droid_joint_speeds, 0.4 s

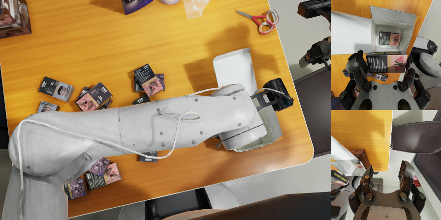R joints 61 -37 -75 -96 34 12 61, 391 -409 191, -1 0 -100, 7 -100 0, 74. L joints 5 -95 1 -88 14 15 -70, 281 -191 159, 5 -31 -95, -98 -20 1, 106. Camera 220 19 881, 17 -3 -98, -20 -98 0

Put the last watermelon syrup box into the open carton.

[0.00, 0.00, 0.00, 0.00, 0.00, 0.00, 0.00, 0.37, 0.08, -0.31, 0.11, 0.44, 0.06, -0.37, 0.18, 0.24]
